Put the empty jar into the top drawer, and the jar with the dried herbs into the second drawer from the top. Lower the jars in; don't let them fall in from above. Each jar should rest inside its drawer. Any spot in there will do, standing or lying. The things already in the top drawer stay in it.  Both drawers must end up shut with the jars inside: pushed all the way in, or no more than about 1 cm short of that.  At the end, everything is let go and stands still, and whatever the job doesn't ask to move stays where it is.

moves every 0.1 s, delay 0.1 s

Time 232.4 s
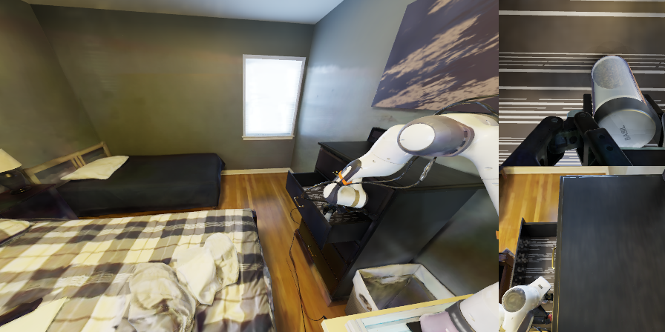C528 R630680420498598518401500487045e631526343

R497501505503500501490
R497500504503500501490
R498501503503501501490
R499501502
hold
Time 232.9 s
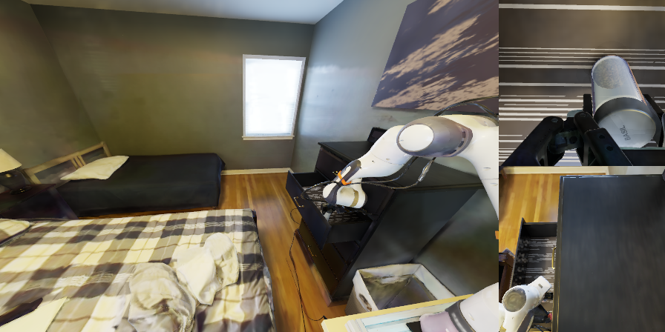C528 R630680422497598520401500487045e632527344

hold
hold
hold
R499499498
R500499498
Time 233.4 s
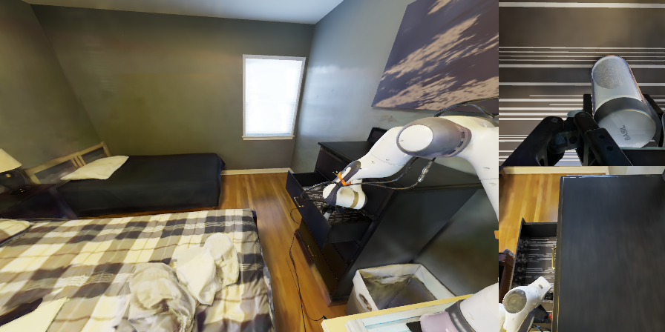C528 R630681422497598521401500487045e633527345

R500499498
R500499498
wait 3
R500498499500500500522
R500498499500500500522
R500484498500500500522
R501470497500500500515
R502446495500500500506
